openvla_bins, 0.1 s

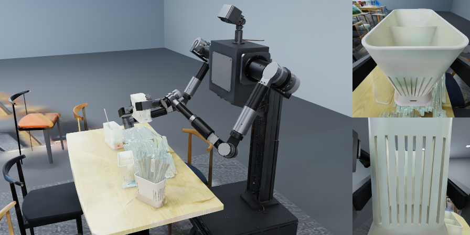R -212 -64 2021, 38 -20 -90, -89 16 -42, 66. L -171 -67 1928, -41 0 91, 90 -16 41, 82. Camera 927, 0 -94 -34

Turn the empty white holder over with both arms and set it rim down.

128 128 128 128 128 128 189 127 128 129 128 128 128 254
